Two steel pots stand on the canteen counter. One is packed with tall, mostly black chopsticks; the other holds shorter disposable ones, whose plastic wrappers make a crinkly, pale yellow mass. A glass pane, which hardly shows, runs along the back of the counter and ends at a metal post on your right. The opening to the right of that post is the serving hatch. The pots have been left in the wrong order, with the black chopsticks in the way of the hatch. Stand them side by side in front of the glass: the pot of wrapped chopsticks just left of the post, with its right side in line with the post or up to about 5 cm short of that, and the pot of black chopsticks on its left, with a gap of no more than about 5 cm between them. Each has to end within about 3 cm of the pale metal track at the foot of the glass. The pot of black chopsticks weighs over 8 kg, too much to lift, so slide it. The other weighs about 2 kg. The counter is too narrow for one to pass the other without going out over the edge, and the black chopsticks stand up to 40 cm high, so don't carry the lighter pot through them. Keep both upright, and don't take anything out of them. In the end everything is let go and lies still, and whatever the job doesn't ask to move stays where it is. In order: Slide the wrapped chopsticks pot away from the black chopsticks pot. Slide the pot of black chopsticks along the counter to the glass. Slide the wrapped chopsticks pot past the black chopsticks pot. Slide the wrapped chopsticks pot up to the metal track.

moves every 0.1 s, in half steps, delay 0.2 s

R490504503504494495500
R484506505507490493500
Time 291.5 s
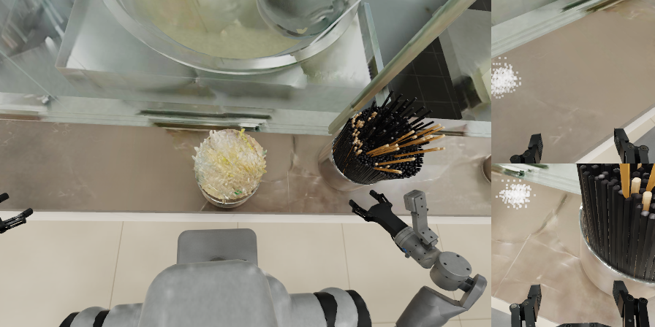C571 R606670281468557575592501539072e594662164 L367672276541558570587499451072e388640165

R463516510516478485500e491484481
R447522516525468476500e489478477
R427534516528460471500
R419538520532454466500
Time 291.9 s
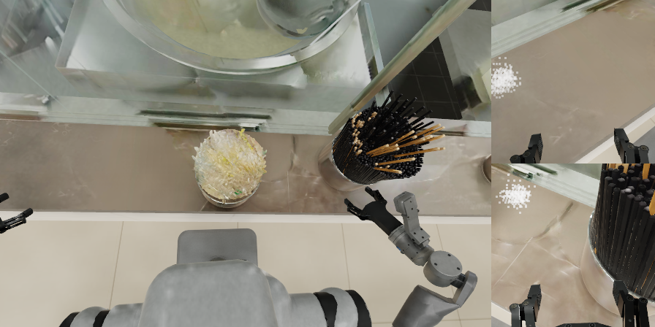C571 R600672283463552577584483552072e593661163 L367672276541558570587499451072e388640165

R414536524533452467500e508498506
R414534527536452467500e521496512
R415538522535452466500
R415536522533452467500
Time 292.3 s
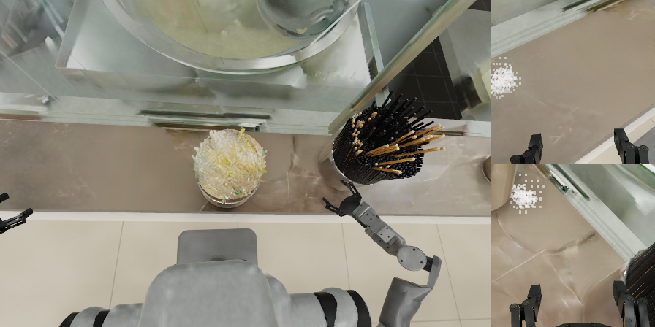C571 R583679288450544574554448567072e594662164 L367672276541558570587499451072e388640165

R415532525535450466500
R414532527535450466500
R414532529532456469500
R415532532530458472500
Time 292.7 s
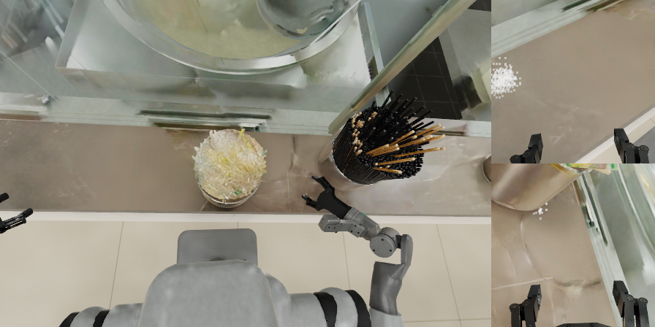C571 R568686292438542566517425564072e598664170 L367672276541558570587499451072e388640165

R420530539520470482500
R426532545511484491500
R448522534507494497500
R466512523
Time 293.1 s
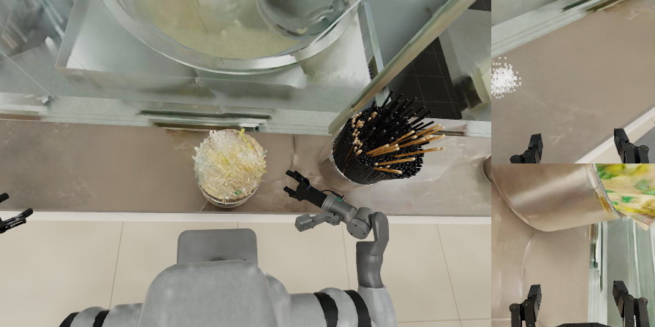C571 R550695300430543557487414549072e602671182 L367672276541558570587499451072e388640165

R486506512
R495502504
hold
hold
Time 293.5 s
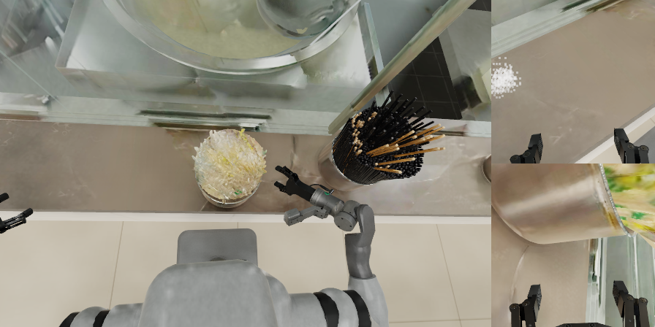C571 R546696303429542557487413548072e601675187 L367672276541558570587499451072e388640165

hold
R493506507
R482510514
R460516528
R445522539
R437520536
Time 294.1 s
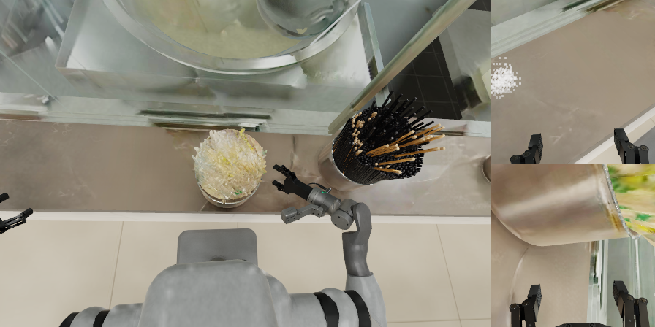C571 R543699306430543557487413548072e600677190 L367672276541558570587499451072e388640165

R439518530
R443508513496494505500
R447500499493488507500
R429498486491484509500
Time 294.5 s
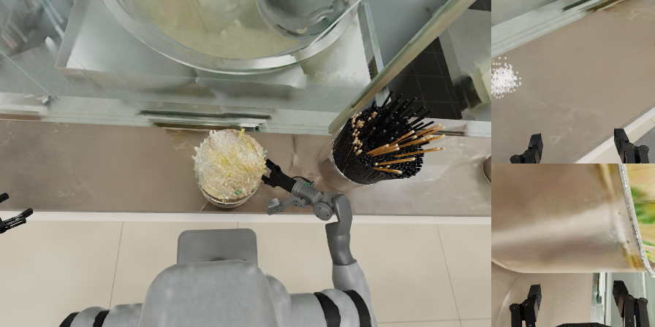C571 R531702312429542556487414549072e597682198 L367672276541558570587499451072e388640165

R409498476491480509500
R395496471490480510500
R392496471491484509500
R391496470494486508500
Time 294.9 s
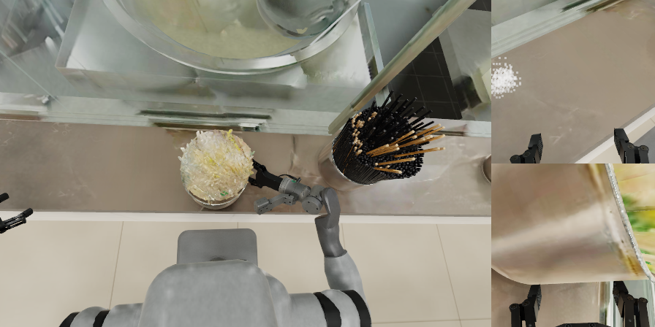C571 R515703308421542544486417553072e593686204 L367672276541558570587499451072e388640165

R389494469495488506500
R398494471496492505500
R407494472499494504500
R434494479499496504500
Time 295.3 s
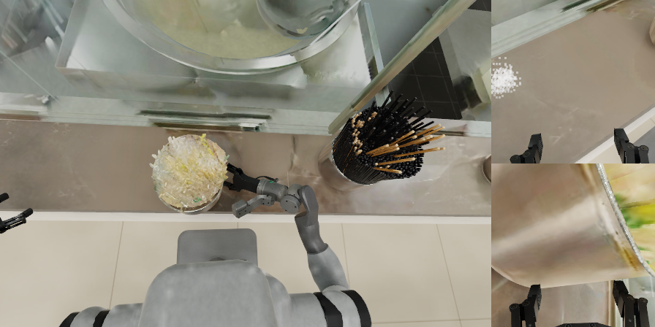C571 R494703303416540537485418556072e586690208 L367672276541558570587499451072e388640165

R455494484
R479496495
R491496496
R497496498
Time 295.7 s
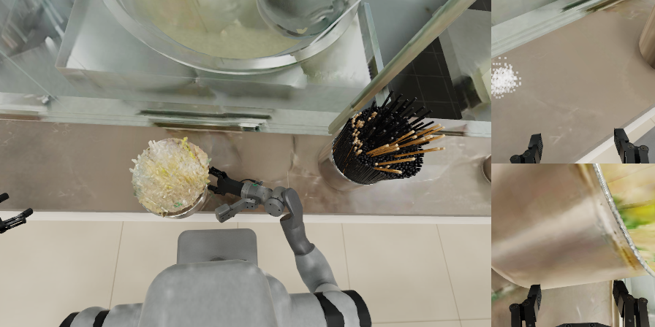C571 R485703300415539536486418556072e581693209 L367672276541558570587499451072e388640165

R498496499
R498496499
R497496498
R498496499
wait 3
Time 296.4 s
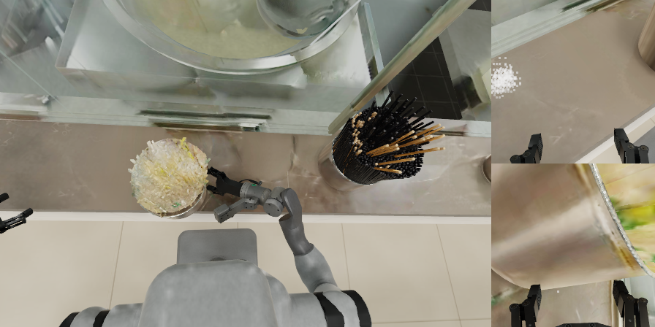C571 R485702300415539536486418556073e581693208 L367672276541558570587499451072e388640165

R510498497501502498500
R522498496
R552500496502510497500
R578500495504516495500
R610500488503522492500
R631498486503526492500
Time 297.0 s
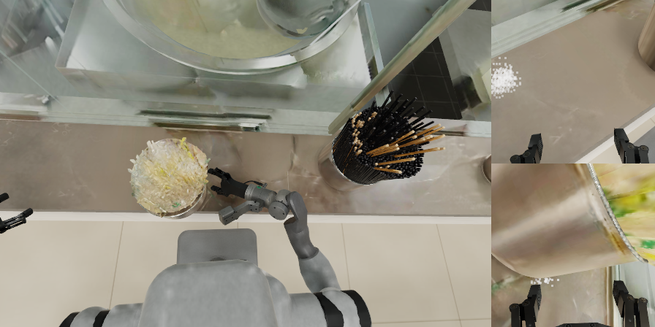C571 R493700299418539541488417554073e585689201 L367672276541558570587499451072e388640165

R648498483504528491500
R654496481503530490500
R657498478503530490500
R658498476503528490500
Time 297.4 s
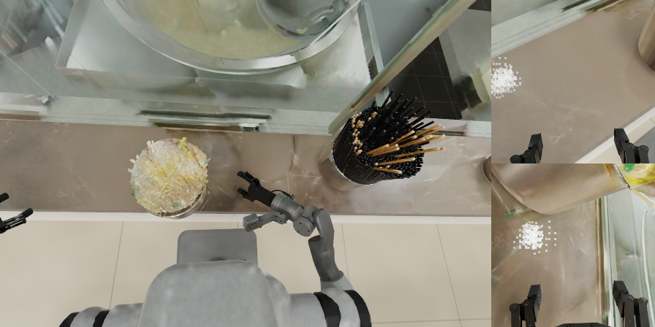C571 R521698297429540558495415553073e592679183 L367672276541558570587499451072e388640165

R659502474503528490500
R659500474505530489500
R662502471505528489500
R660502470504526491500
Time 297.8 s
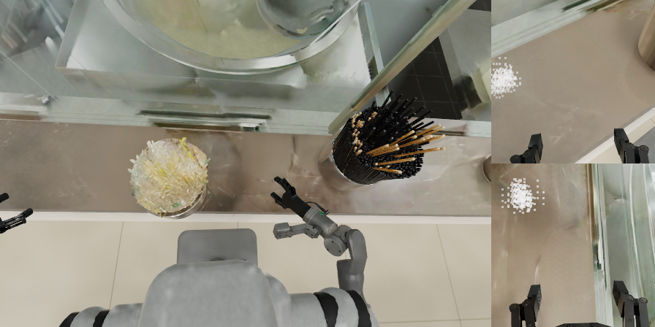C571 R551695292443540572500413549073e591667166 L367672276541558570587499451072e388640165

R659502467504526491500
R659500464504526491500
R659502464504524491500
R659502467504520491500
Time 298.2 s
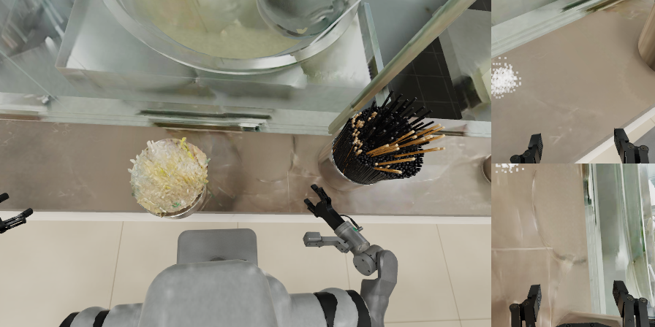C571 R582694286458539582503410544073e586660158 L367672276541558570587499451072e388640165

R659502474503516492500
R657500480504512495500
R655500491502508497500
R654502498
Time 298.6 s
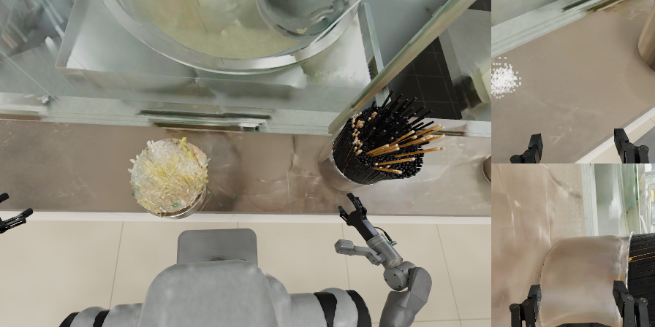C571 R612694280468538587504409541073e590658160 L367672276541558570587499451072e388640165

R651502513501496498500
R648504523500492500500e608472600
R629508551499494502500e614436612
R606520569496494499500
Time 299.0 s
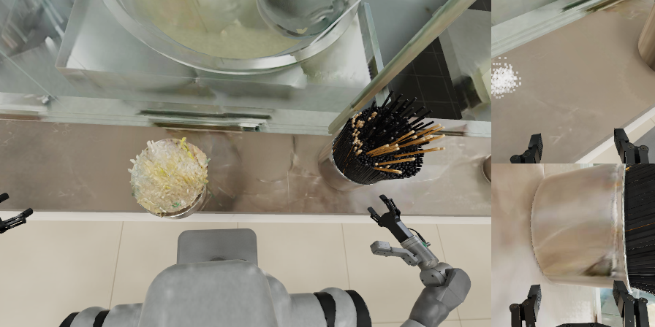C571 R641694282466536587503408539073e607654174 L367672276541558570587499451072e388640165

R566530587494494498500
R545540602492496497500e553458649
R522526600495498496500
R507518589
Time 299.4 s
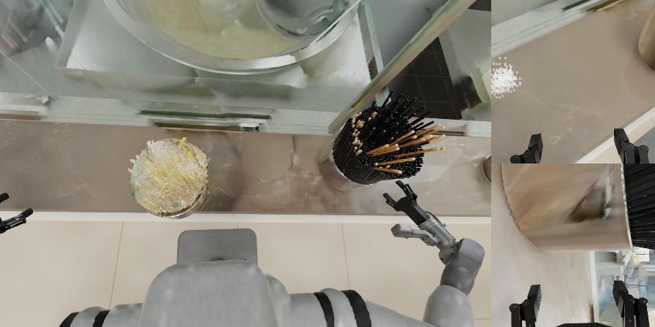C571 R655698300462536585503408540073e623644197 L367672276541558570587499451072e388640165

R500506564
R500496544
R505498521
R505500506
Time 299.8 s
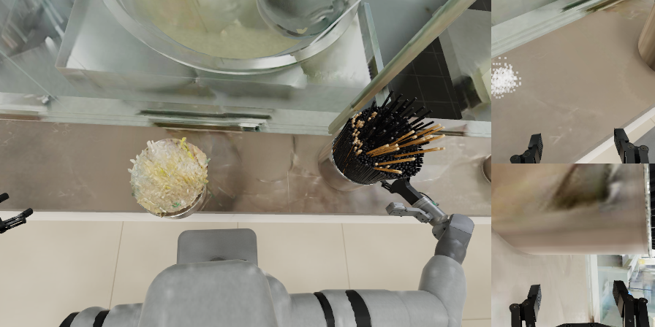C571 R655701313462537585502409541073e625645211 L367672276541558570587499451072e388640165

R506500499
R504502498
R504502498
R504502498
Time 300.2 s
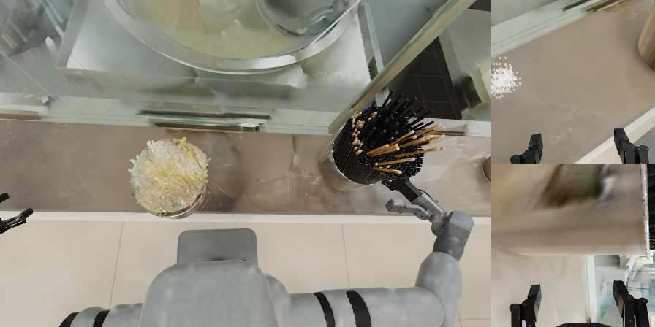C571 R656701314462537585502409541073e624646213 L367672276541558570587499451072e388640165

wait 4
R493504510
R486508519
R480506525
R481506526
R481506526
R481506526
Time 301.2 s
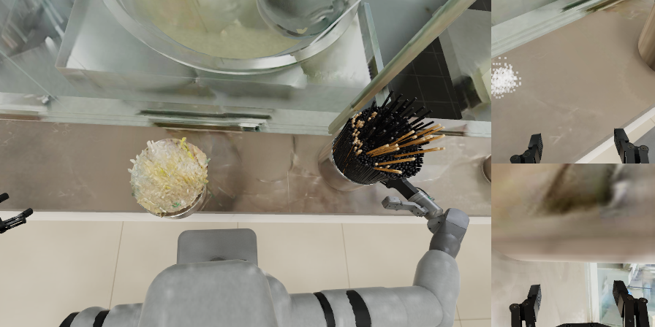C571 R653703317463538585502409542073e624647213 L367672276541558570587499451072e388640165

R485502517e501494508
R487498508e504484501
R487500501
R483498500
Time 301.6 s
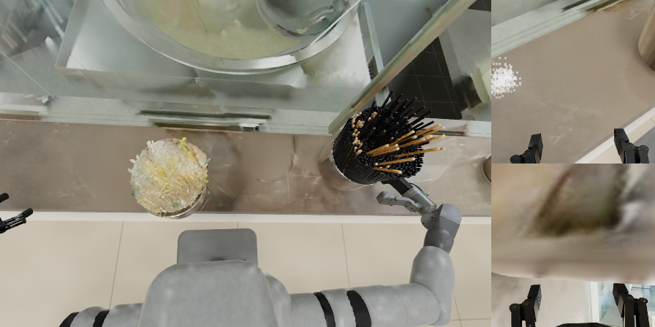C571 R651703321463537585502409541073e624647214 L367672276541558570587499451072e388640165

R482492502500496500500
R480488500499494502500
R474486501499494504500
R462490502499490504500
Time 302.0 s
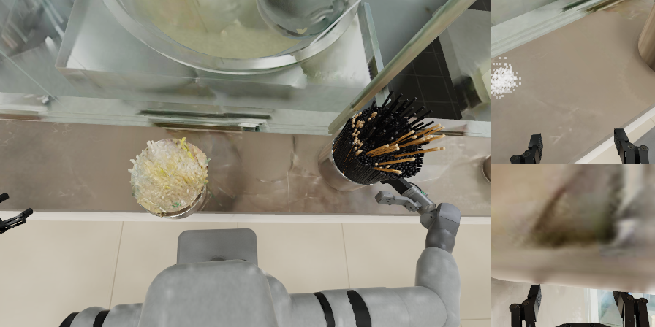C571 R650703321464538585501409542073e625644213 L367672276541558570587499451072e388640165

R452494502498488506500
R443494503500486507500e506476505
R440494501498486506500e506474505
R443496501497486508500
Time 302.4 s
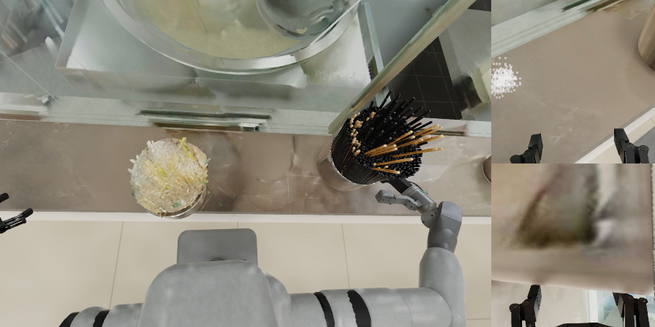C571 R647702321461539584501410543072e626642213 L367672276541558570587499451072e388640165

R444496502497488508500
R452496502500490507500e502488504
R450496501500488507500
R448496500497488508500
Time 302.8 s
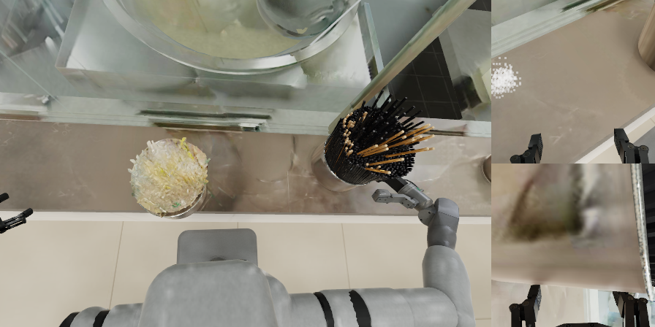C571 R641701321457540581501411545073e626638213 L367672276541558570587499451072e388640165

R443496501496488509500
R438496500497488510500
R438496500499488509500
R443494501499488509500
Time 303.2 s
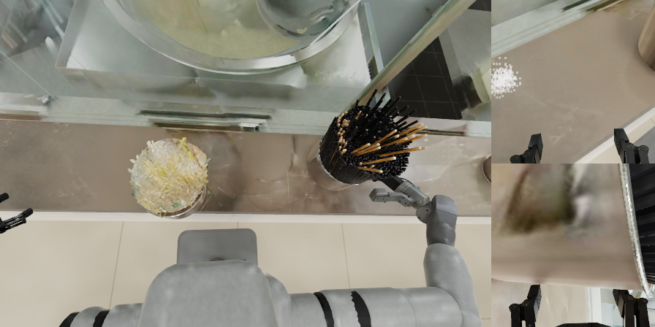C571 R636702322453541578501412547073e627636214 L367672276541558570587499451072e388640165

R454494499497490508500
R454494499497490508500
R448494500499490509500
R443494501499488509500
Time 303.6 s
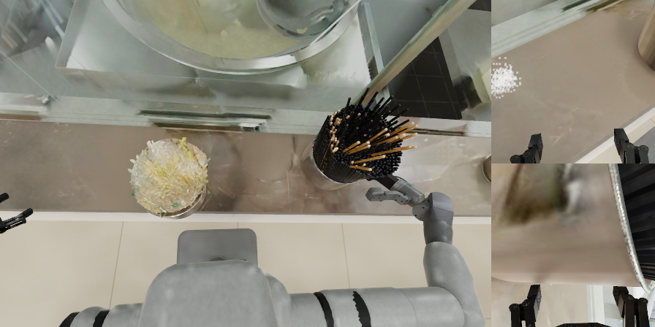C571 R631702322450543575501413550073e627635214 L367672276541558570587499451072e388640165

R440494501499488509500
R441492499497488510500
R441492499496488509500
R451492499500490507500
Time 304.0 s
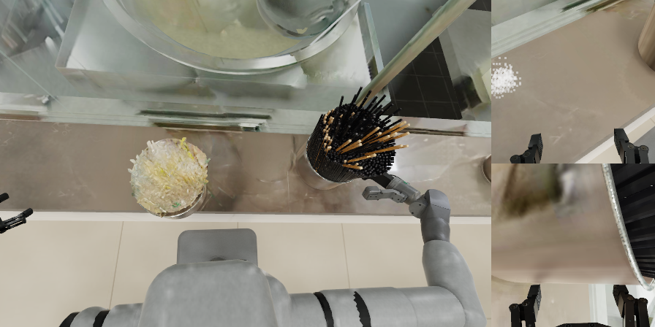C571 R624702322446543572501415552073e627634215 L367672276541558570587499451072e388640165

R451492499500490507500
R451492499499490509500
R446492500499490509500
R441492499499490509500
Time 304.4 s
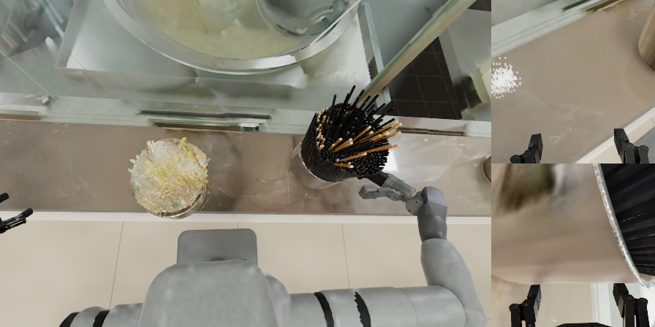C571 R620702323443544569501416554073e627634215 L367672276541558570587499451072e388640165

R440492498497488510500
R442490498497488510500
R454490499501490508500
R451490499501490508500
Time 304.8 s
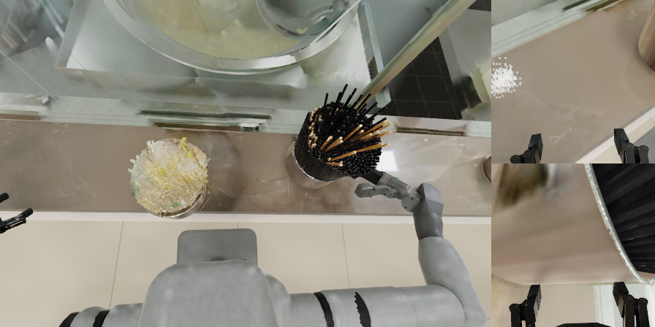C571 R613702323439544566501418557073e627635215 L367672276541558570587499451072e388640165

R448490500500490510500
R442490498500488510500
R440490498500488510500
R441490499500488510500
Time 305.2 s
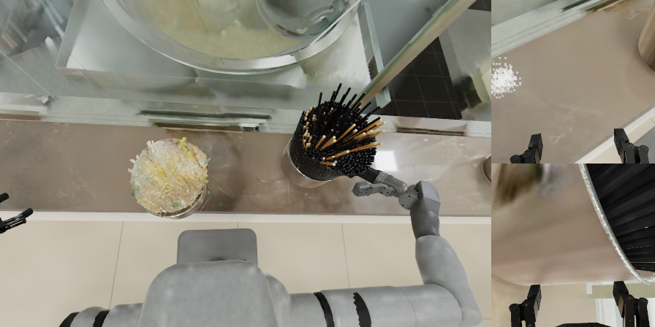C571 R609701323436544563501418558073e627637216 L367672276541558570587499451072e388640165

R444490499500490510500
R452490498501492508500
R452490498500490510500
R450492498499490509500e496524502
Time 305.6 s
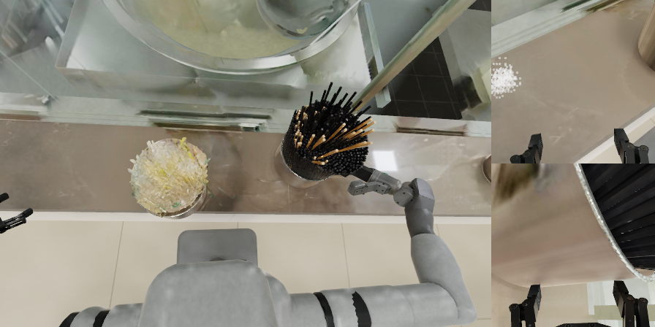C571 R602701323433543560501419559073e626639216 L367672276541558570587499451072e388640165

R447490499500490510500
R444490499500490510500
R444490499500490510500
R444488499500490510500
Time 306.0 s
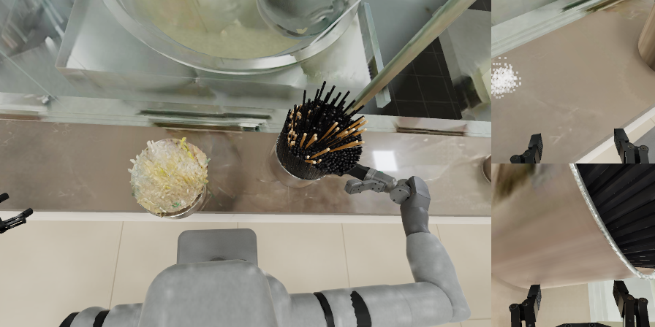C571 R597701324429542557502421561073e626642216 L367672276541558570587499451072e388640165

R452490498500490510500
R454490499500492507500
R452490498501494506500
R448490497501494506500
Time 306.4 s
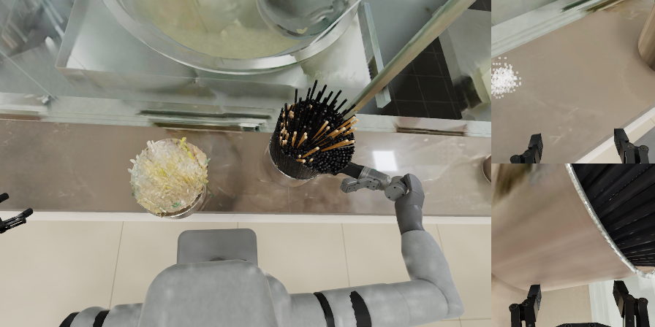C571 R592701324427541554502422562073e625643217 L367672276541558570587499451072e388640165

R445490497501492508500
R446490496501492508500
R446490496500492507500
R454490496501494506500
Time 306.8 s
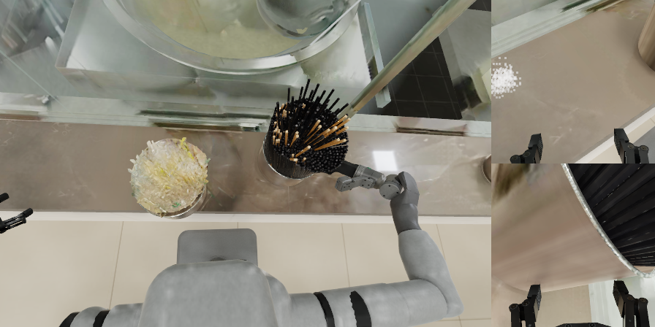C571 R587701324426541553502422563073e625644217 L367672276541558570587499451072e388640165

R454490496501494506500
R449490495501494506500e495518496
R446490496500492507500e494522498
R443490493501492508500
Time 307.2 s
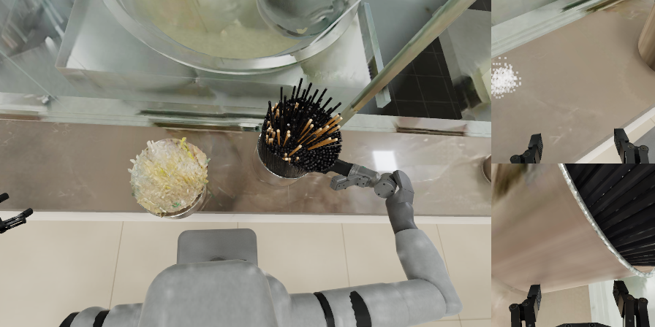C571 R581700325425541552502423564073e625645217 L367672276541558570587499451072e388640165

R445490495501494508500
R447490494500494507500
R455490494501494506500
R455490494501494506500
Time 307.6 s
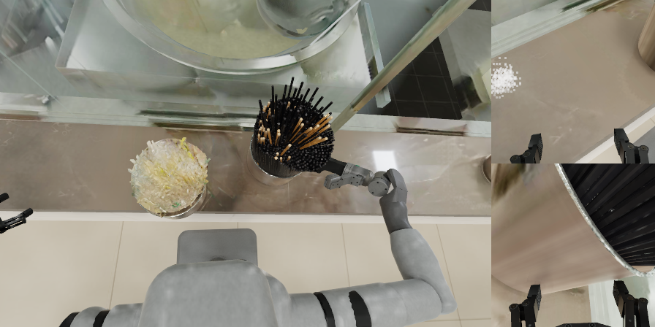C571 R575700325423540550502424564073e624647217 L367672276541558570587499451072e388640165

R452492495501494506500
R445492495500492507500
R443490493500492507500
R444490492501492506500
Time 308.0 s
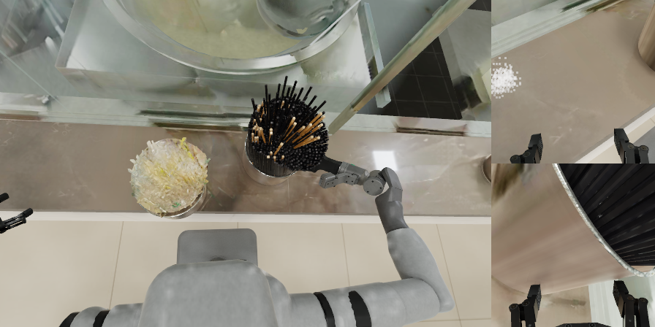C571 R570700325423540549502424565073e624648218 L367672276541558570587499451072e388640165

R446490493501494506500
R456490493501494506500
R454490492500492507500e492522501
R450490494500492507500e490524503
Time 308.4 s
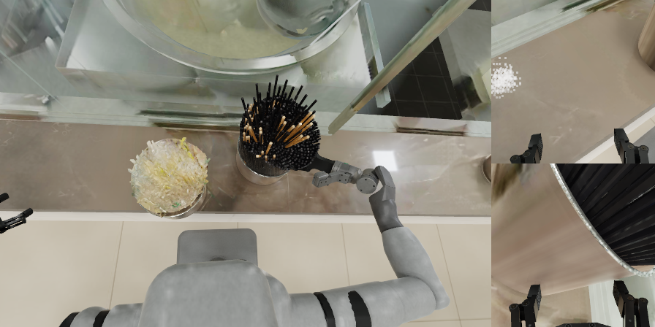C571 R564700326422539548502425566073e623651218 L367672276541558570587499451072e388640165

R446490493501494506500
R446490493501494506500
R446490493500492507500
R446490493500492507500
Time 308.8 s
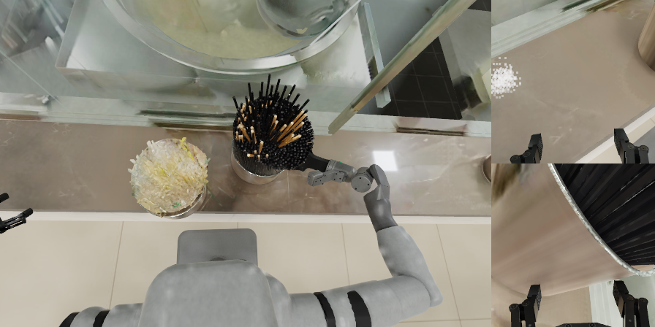C571 R559700326421539547502425567073e622653219 L367672276541558570587499451072e388640165

R454488492501494506500
R454488492501494506500
R453490493501494506500
R449490492501494506500
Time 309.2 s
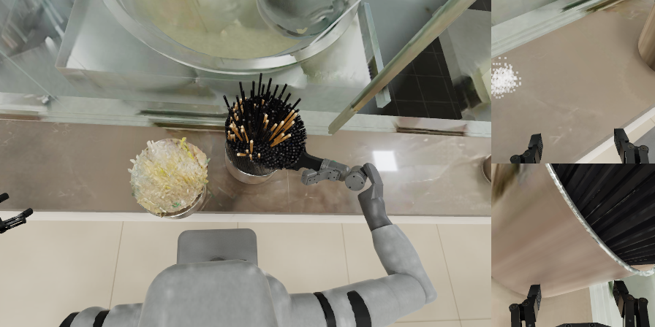C571 R554700326420539545502426567073e621656220 L367672276541558570587499451072e388640165

R450490491500494507500
R455490490500494507500
R457490491499494504500
R460490491499494504500
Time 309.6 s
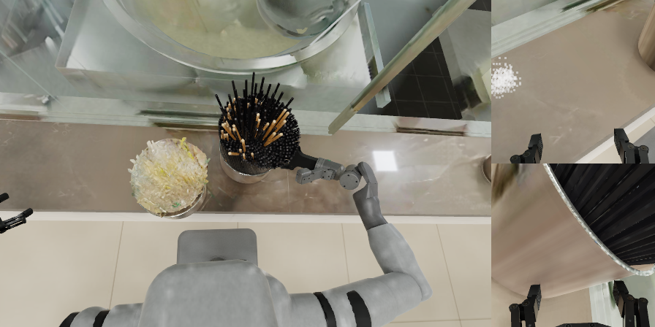C571 R549700326419538544503427568073e619658221 L367672276541558570587499451072e388640165

R460490491501494506500e489522502
R463490490501494506500e489522502
R468490489501494506500
R480490490502494504500
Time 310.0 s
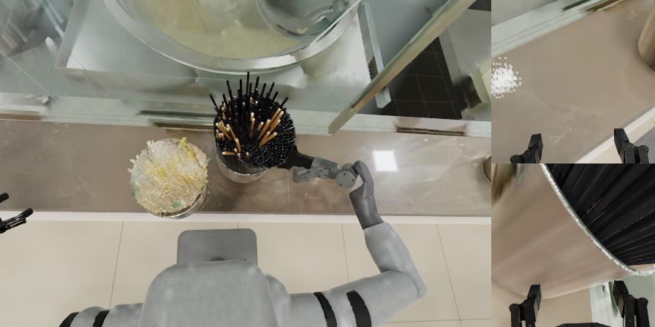C571 R545699327419538544502427569073e618659222 L367672276541558570587499451072e388640165

R487492491502496504500
R493492490502496504500
R494492491
R497494493
